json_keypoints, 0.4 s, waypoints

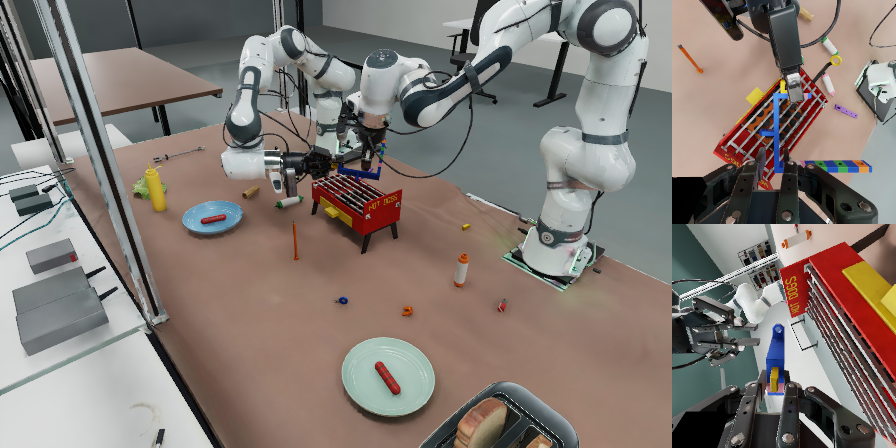R 362 -17 246, -83 56 -1, -21 -32 -92, 22. L 338 81 270, -21 -33 -92, -71 -60 37, 22. Camera 1126 908 806, -53 -65 -55, -78 63 0
{"right": {"points": [461.2, -84.3, 246.5, 366.5, -10.0, 265.2, 357.5, -23.8, 226.2]}, "left": {"points": [362.5, 120.0, 380.9, 322.7, 68.1, 278.1, 352.5, 93.3, 262.4]}}

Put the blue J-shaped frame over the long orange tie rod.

{"right": {"points": [461.3, -84.3, 246.5, 364.2, -13.5, 255.2, 359.9, -20.2, 236.4]}, "left": {"points": [364.3, 122.0, 388.8, 325.2, 70.7, 285.4, 355.2, 95.5, 270.2]}}
